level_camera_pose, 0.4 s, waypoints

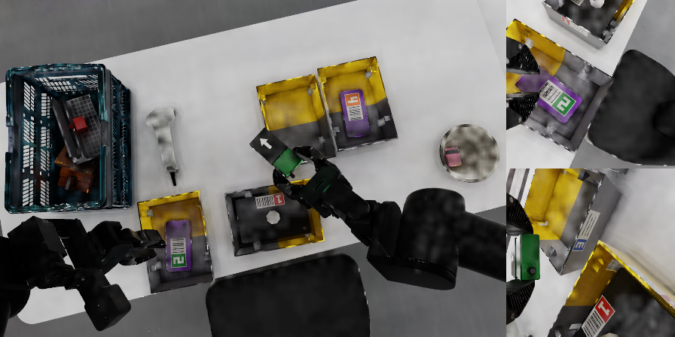R 71 741 98, -45 75 49, -68 8 -73, 50. L -207 721 -76, 37 93 -8, -72 23 -66, 21. Camera 853, -1 99 12, 100 1 0
R518685275455575549432508427050 L448680231537593492428523434021

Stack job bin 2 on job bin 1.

R526689298470575560411501455007 L438683232526595485408521468020
